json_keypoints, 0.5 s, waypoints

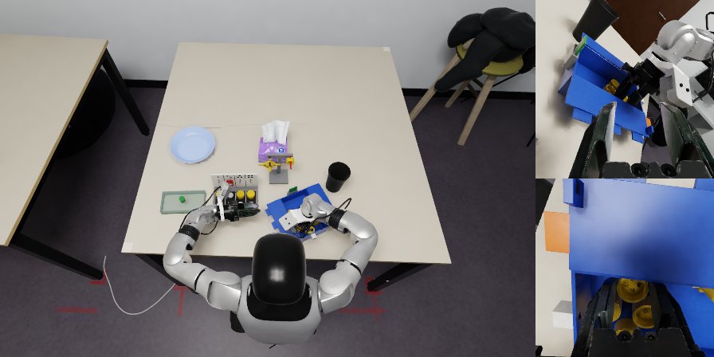R 262 -83 28, -11 16 -98, 86 52 -1, 28. L 290 72 131, 18 -98 -7, -69 -18 70, 39. Camera -117 40 1077, 48 0 -87, 2 -100 1
{"right": {"points": [275.7, -102.1, 145.5, 241.7, -95.7, 28.0, 283.1, -70.6, 27.4]}, "left": {"points": [268.9, 190.0, 139.9, 270.0, 67.0, 151.9, 310.9, 77.5, 110.7]}}

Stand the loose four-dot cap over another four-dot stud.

{"right": {"points": [278.1, -138.6, 206.8, 257.3, -87.1, 99.9, 275.0, -78.2, 102.7]}, "left": {"points": [226.6, 152.9, 136.4, 231.3, 43.3, 193.4, 264.9, 35.7, 145.1]}}
